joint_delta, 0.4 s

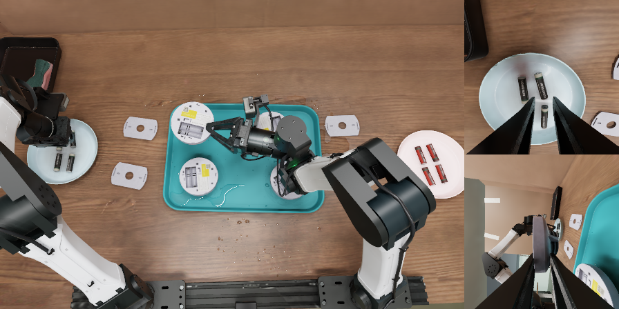R joints 29 119 45 72 -45 82, 354 81 150, 27 96 -2, 11 -5 -99, 23. L joints 31 123 93 -52 6 33, 385 462 51, 17 -2 -98, -3 -100 2, 27. Camera 63 35 809, 33 0 -94, -3 -100 -1

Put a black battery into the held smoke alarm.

R500500500500500500477 L504502505498493501501
